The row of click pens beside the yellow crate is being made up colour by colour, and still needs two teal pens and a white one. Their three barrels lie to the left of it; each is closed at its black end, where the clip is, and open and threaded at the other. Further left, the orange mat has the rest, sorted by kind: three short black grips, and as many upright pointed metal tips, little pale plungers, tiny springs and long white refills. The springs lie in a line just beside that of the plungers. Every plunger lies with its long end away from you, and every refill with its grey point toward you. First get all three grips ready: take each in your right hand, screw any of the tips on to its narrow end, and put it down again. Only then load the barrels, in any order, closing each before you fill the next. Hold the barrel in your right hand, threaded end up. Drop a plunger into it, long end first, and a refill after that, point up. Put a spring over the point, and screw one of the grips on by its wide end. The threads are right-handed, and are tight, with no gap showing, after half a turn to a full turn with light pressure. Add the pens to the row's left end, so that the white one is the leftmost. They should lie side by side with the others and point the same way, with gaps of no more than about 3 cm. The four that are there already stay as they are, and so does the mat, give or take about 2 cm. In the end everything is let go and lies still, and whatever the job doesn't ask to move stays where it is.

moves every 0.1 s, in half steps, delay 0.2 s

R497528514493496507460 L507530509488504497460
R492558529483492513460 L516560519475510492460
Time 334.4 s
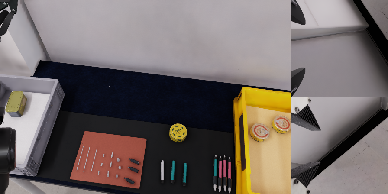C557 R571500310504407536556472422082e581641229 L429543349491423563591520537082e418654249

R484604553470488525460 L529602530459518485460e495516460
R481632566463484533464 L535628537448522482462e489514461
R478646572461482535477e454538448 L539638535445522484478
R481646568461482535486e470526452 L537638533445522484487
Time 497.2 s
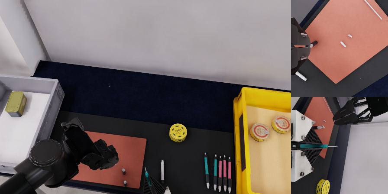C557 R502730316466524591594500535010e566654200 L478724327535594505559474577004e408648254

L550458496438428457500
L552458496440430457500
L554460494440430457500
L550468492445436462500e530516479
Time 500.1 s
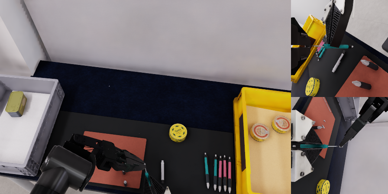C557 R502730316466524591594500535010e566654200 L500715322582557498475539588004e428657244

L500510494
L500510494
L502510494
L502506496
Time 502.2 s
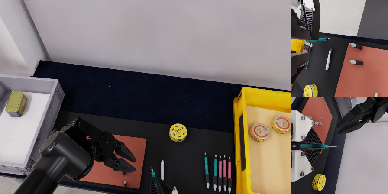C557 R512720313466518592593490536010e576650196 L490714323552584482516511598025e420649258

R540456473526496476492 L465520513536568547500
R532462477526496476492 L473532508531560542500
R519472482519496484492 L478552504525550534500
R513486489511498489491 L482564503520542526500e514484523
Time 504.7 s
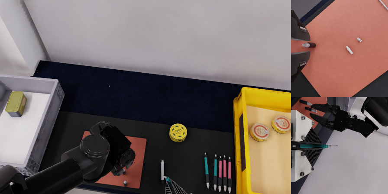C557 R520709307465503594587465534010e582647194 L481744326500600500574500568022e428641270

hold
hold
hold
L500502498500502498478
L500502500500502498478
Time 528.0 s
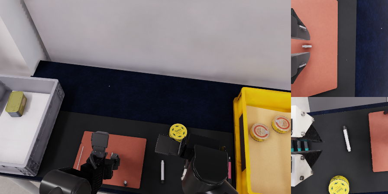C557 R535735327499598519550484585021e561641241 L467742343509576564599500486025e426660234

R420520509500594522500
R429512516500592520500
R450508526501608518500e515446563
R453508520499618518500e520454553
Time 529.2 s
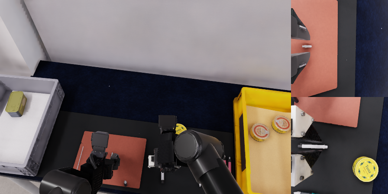C557 R518744331501598521600500497021e551635252 L467742343509576564599500486025e426660234

R496496504
R496496502
R496498502
hold
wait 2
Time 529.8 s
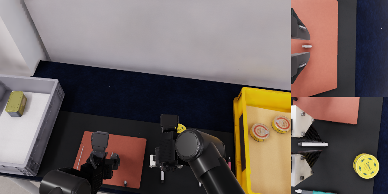C557 R518743332501598521600500497021e551635253 L467742343508576564599500486025e426660234

hold
R498508498 L500508502500500500488
R494516497 L498516502500498500488
R494524495500498500500 L500524502498498498490
R494526495 L504526500e492494521
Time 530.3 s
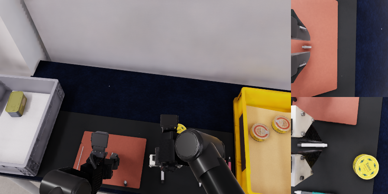C557 R518745332500598521600500496021e550634253 L466744343508576564599501487018e426660234

R500522496 L504522500e486494521
R502518498 L498520500
R502512500 L504514498
R502506502 L502508500
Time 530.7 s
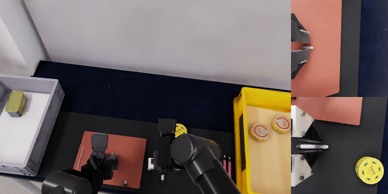C557 R517750331500598521600501497021e549634254 L466749344508577564599500488014e425659237

L506502500e491496509
L506500500e491496507
hold
hold
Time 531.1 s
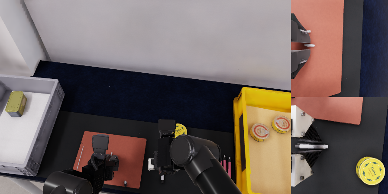C557 R517750331500598521600500497021e549633254 L467749344508577564599499488014e425659238

hold
hold
hold
R500502498500498500479 L502500498500500500486
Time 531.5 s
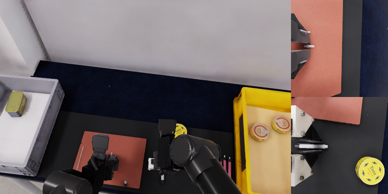C557 R517750331500598521600500497021e549633254 L467749344508577564599500488014e424659238

R500500500500498500479 L500500500500500500486
R504500500500500500484 L500500500500500500491
R504500500500500500492 L502500500500500500495
R504502500500500500492 L500500500500500500495
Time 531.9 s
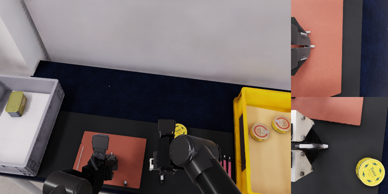C557 R517750331500598521600501498009e549633254 L467749344508577564599500488005e424659238

R502502498500500500492 L500500500500500500495
hold
hold
R500486498502500500492 L504484498496494496495
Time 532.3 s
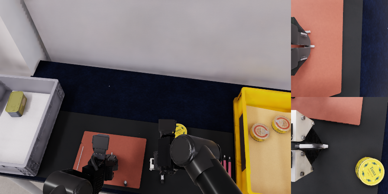C557 R517750331500598521600501498009e550633254 L467749344508577564599500488005e425659238

R498472498506498500492 L506466496491488493495
R485452487533490505491 L521438488472466478495
R480438474557482511491 L532424479453446464495
R477442446573476514491e654574301 L541416487446436456495e567490539
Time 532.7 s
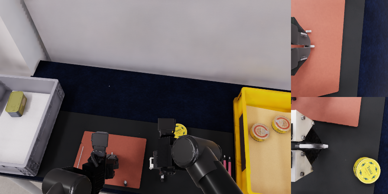C557 R515743334499595530600501500010e557638245 L468745340506583555600493500005e428659240

R476448422579472514491e643544292 L531426489444432456495e544482551
R464464401579470514491e606522303 L527448484442432457495
R469494394569474510491 L533460481442430457495
R488518423537484505491 L517482489466460477495
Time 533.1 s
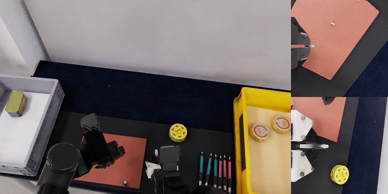C557 R508728331482563575598506519010e575648218 L478730335518596522581473553005e437657245

R485530435530486504491 L519484488466462477495
R477506462549486508491 L532476477449442462495e496490520
R474524454537488507491 L536470479440432457495
R477530460520492504491 L532472477438434459495
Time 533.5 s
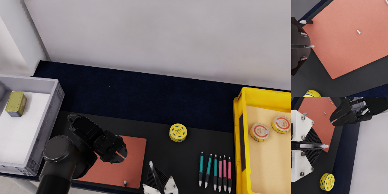C557 R505728319469530590594500533010e575651202 L485724331541591498541483590005e438655250

R485508487510498503491 L538470479440434457495
R490504497 L536472479442434459495
R492496503 L534480475447440462495
R496496502 L534486475451446466495
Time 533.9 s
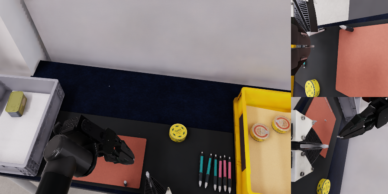C557 R503730316466524591594499535010e567654201 L493717326571570489495520598005e438655249

R496496502 L530498479466460475495
R498496502 L524510480479474484495
R498496502 L517514485489488493495
L511514489
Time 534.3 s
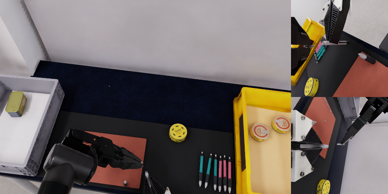C557 R502730316466524591594500535010e567654201 L499717322583555495477543587005e437657245

L506506496e482500503
L502504496e482500503
L494506498
hold
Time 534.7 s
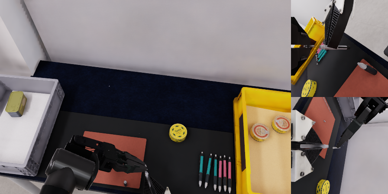C557 R502730316466524591594500535010e567654201 L500718321584554495476545586005e436657244

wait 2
L498506498
L498508496
L498508496
L498508496e470498506
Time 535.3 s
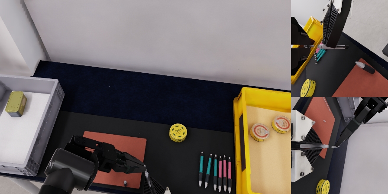C557 R502730316466524591594500535010e567654201 L500719321584554495476544587005e434657244

L498508498e465496509
L496512494
L504504498
L502506498
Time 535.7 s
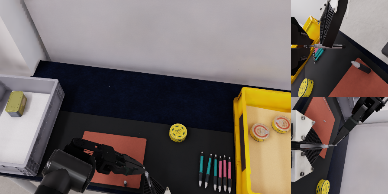C557 R502730316466524591594500535010e567654201 L500720320584555495476544586005e431657245

L502506498
L502506496e488498505
L502506496e488498503
L498508496
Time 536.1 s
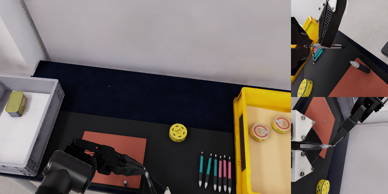C557 R502730316466524591594500535010e567654201 L501721320584554496476544586005e431657245

L502504498
hold
hold
hold
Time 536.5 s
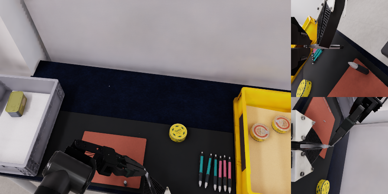C557 R502730316466524591594500535010e567654201 L500722319584555495476544587005e429657245

L500500500500500500521
L500500500500500500521
L484490501504506504518
L470480502506510505508
L437480511530534522500
L413488517551556538500
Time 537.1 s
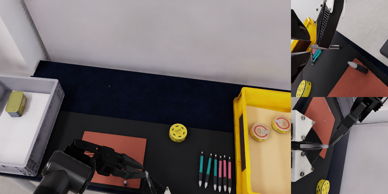C557 R502730316466524591594500535010e567654201 L496720319581559492481539590025e424656246

L400490524564570547500
L403492518566574547500
L403500518566576549500
L405508520566578551500e411452515
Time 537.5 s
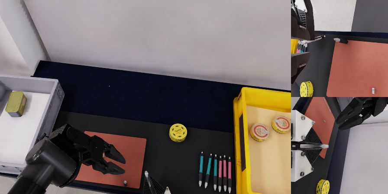C557 R502730316466524591594500535010e567654201 L478720323556582491516501599025e412651249

L409518519566578549500e416452509
L411528517566578551500
L417542513564578551500
L423550510564578549500
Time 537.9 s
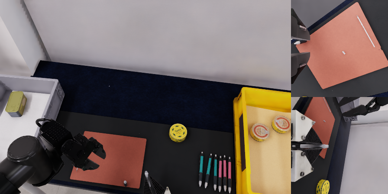C557 R502730316466524591594500535010e567654201 L455725329519596520575473560025e394642250

L426558506560574547500
L430562502556570548500
L444560499545558538500
L452556496537546531500
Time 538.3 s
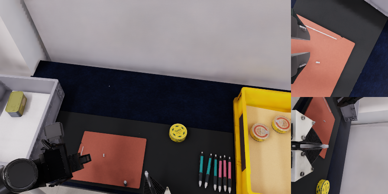C557 R502730316466524591594500535010e567654201 L441734334507585553599487509025e386638246

L468542497519524516500
L485532491502506506500
L498510502
L502500504
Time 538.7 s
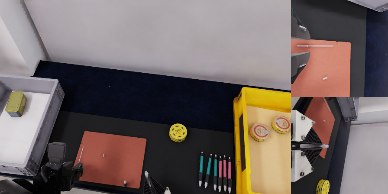C557 R502730316466524591594500535010e567654201 L434743333508577564599501487025e385639243

L500496506
L502496506
L502498504
hold
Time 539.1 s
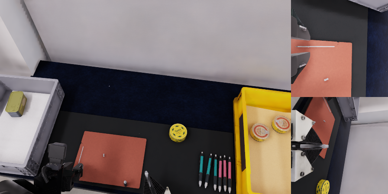C557 R502730316466524591594500535010e567654201 L435743333508577564599501487025e385639243

hold
hold
L500508500500498498486
L498516500500498498486
L498522496500498500489
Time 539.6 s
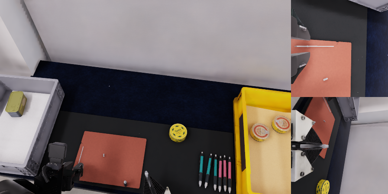C557 R502730316466524591594500535010e567654201 L435744334508576564599500488019e386640243

L498526494500498500495
L499526492
L498522494
L498514496
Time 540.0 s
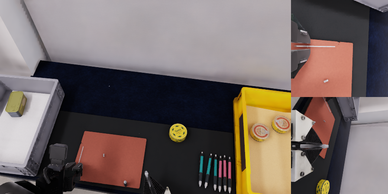C557 R502730316466524591594500535010e567654201 L435748334507576565599500489012e388642243

L500510496
L500506496
L502504496
hold
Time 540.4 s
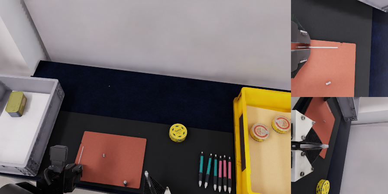C557 R502730316466524591594500535010e567654201 L434749334507576565599500489012e389642243

hold
hold
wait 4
L500500500500500500488
L500500500500500500488
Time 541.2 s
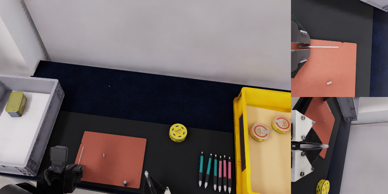C557 R502730316466524591594500535010e567654201 L435749333507576564599500489009e389642243

L500500500500500500493
hold
hold
hold
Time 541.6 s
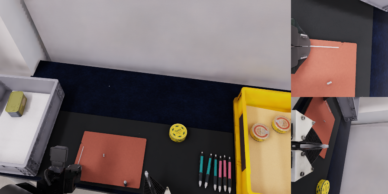C557 R502730316466524591594500535010e567654201 L435749333507577564599499490001e388642243

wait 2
L506480500496494496500
L510462499492490495500
L532424503476474482500
L554396504464458471500
L574382516459448463500
L575394512455444462500
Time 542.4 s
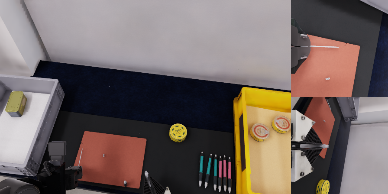C557 R502730316466524591594500535010e567654201 L442736330506588546598485516001e388640246

L579410512450438458500
L579422512446434456500e564532527
L577436512442430455500e574534526
L579444510440426453500
